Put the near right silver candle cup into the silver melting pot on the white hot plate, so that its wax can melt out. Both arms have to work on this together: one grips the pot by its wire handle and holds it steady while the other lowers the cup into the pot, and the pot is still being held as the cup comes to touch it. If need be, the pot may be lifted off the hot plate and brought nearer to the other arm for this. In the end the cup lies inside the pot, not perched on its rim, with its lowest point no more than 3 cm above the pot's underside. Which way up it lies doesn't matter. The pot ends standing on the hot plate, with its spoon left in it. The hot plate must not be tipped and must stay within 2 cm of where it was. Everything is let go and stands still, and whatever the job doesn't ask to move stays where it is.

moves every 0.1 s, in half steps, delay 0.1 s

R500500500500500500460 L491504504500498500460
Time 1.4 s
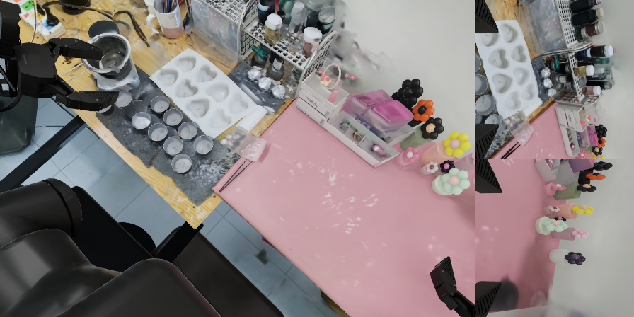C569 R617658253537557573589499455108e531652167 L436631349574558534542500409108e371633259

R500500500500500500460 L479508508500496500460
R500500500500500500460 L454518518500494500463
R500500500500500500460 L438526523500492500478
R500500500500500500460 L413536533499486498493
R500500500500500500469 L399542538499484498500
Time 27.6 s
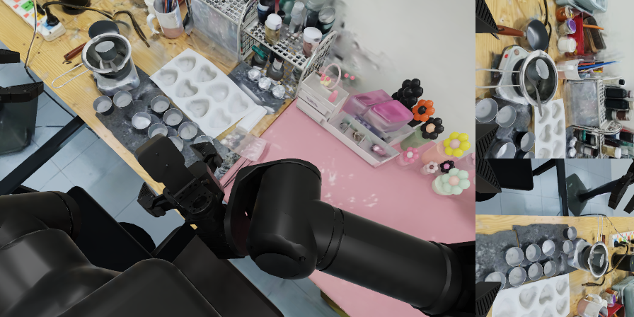C569 R461640301452571552574500568108e567591234 L378649366561557556568500426109e360615249

done
